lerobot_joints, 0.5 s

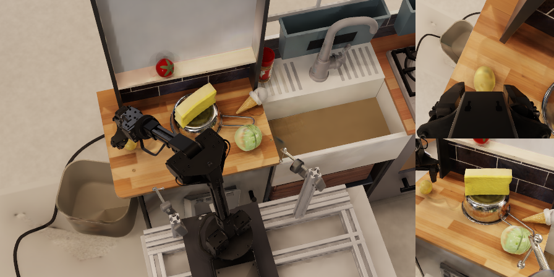R joints 29 9 28 0 36 3, 290 165 62, 23 11 -97, 45 -89 1, 48. Camera -360 126 1360, 42 -9 -90, -22 -98 0
{"j1.pos": 28.6, "j2.pos": 9.4, "j3.pos": 28.4, "j4.pos": -0.3, "j5.pos": 36.0, "j6.pos": 2.7, "grip.pos": 97}

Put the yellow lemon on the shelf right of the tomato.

{"j1.pos": 28.6, "j2.pos": 13.0, "j3.pos": 28.4, "j4.pos": 0.5, "j5.pos": 31.9, "j6.pos": 0.8, "grip.pos": 99}
